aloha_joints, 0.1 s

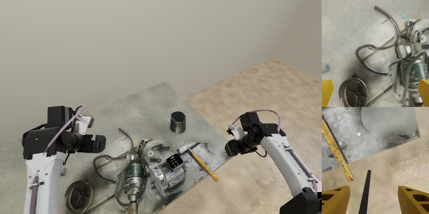R joints 3 95 88 -71 -1 -12, 347 -286 185, 22 4 -97, 27 -96 2, 53. L joints 13 77 98 -83 7 12, 280 354 320, 50 -1 -87, -2 -100 0, 94. Camera -42 67 874, 69 1 -72, 4 -100 2
[0.224, 1.343, 1.719, -1.441, 0.129, 0.215, 1.00, 0.057, 1.662, 1.544, -1.232, -0.014, -0.207, 0.56]

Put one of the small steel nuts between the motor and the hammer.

[0.224, 1.343, 1.719, -1.441, 0.129, 0.215, 1.00, 0.101, 1.753, 1.572, -1.196, 0.000, -0.245, 0.44]
